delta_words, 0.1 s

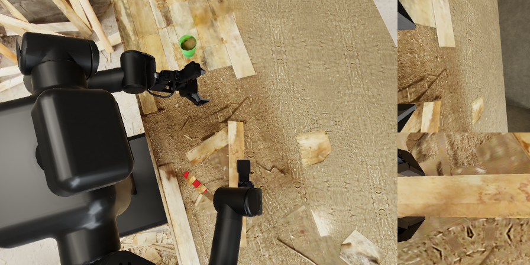R 154 1039 -42, -1 100 0, 100 1 -2, 64. L 38 912 363, 81 58 11, 12 2 -99, 107. Camera 1064, 0 98 20, 100 0 0

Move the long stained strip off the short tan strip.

R right 12 up 1 near 23 cw 6 close 13
